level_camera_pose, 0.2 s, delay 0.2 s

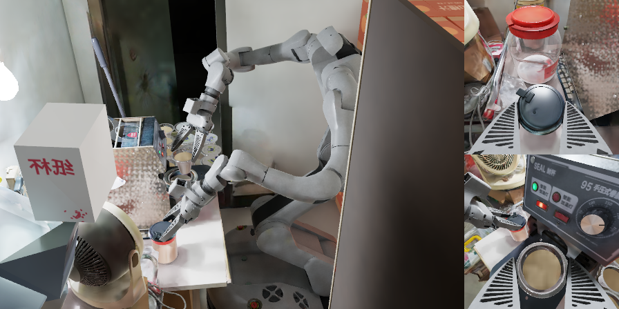R -182 1027 1504, -42 76 -49, -76 1 65, 96. L -233 1164 1243, -64 77 0, -1 0 100, 87. Camera 1298, 0 56 83, 100 0 0
R454757626458576451424501565096 L442791561436577500499500600087

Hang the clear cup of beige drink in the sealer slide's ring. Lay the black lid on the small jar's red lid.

R451764620458576450424501565094 L442791560436577499499500600078
